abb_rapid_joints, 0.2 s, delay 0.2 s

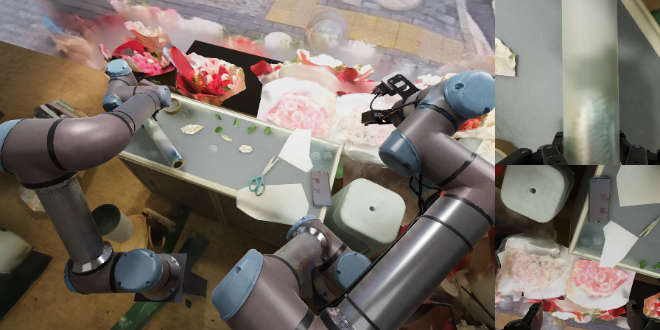R joints 44 -126 111 -95 -70 -41, 373 -373 430, 48 0 -88, 2 100 1, 87. L joints 92 -59 92 -122 -90 -35, 640 460 62, -1 0 -100, -61 79 1, 57. Camera -81 -23 1033, 46 3 -89, 2 -100 -2
T_ROB_R: MoveAbsJ [43.7,-126.5,111.3,-95.1,-70.1,-40.8], vmax, fine, tool0;
T_ROB_R: g_MoveTo 87.1;
T_ROB_L: MoveAbsJ [91.8,-58.7,91.9,-122.2,-90.1,-35.1], vmax, fine, tool0;
T_ROB_L: g_MoveTo 56.8;

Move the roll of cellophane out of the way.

T_ROB_L: MoveAbsJ [94.5,-52.6,87.5,-124.2,-89.8,-25.8], vmax, fine, tool0;
T_ROB_L: g_MoveTo 34.7;
